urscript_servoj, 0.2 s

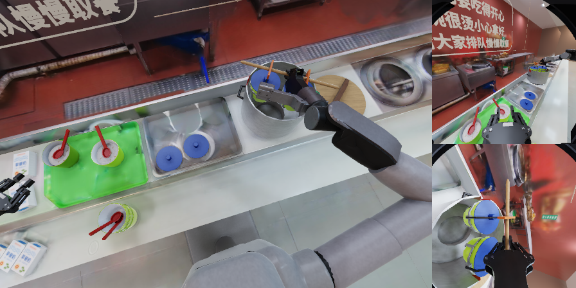R joints 134 77 -120 -115 20 56 27, 542 -371 275, 86 -21 -46, 39 -30 87, 9. L joints -119 100 99 -80 -68 23 -72, 427 452 316, 68 -69 -26, -71 -71 0, 30. Camera 187 4 845, 32 -11 -94, -31 -95 0
servoj([2.3331, 1.3364, -2.0998, -2.0097, 0.3438, 0.9799, 0.4789]) # right
rq_move(221) # right
servoj([-2.0699, 1.7385, 1.7309, -1.3987, -1.1820, 0.4081, -1.2511]) # left
rq_move(145) # left

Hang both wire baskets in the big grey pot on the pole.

servoj([2.3006, 1.3498, -2.1058, -2.0247, 0.3601, 0.9780, 0.4314]) # right
rq_move(255) # right
